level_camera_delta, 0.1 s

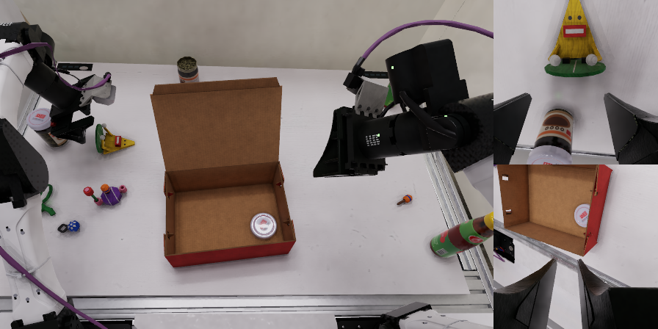R 151 447 258, -51 78 35, 86 46 23, 24. L -374 614 466, 36 93 7, 12 2 -99, 86. Camera 702, 3 86 51, 100 -4 0

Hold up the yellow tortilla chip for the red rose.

R500500500500500500499 L503503497499500498501
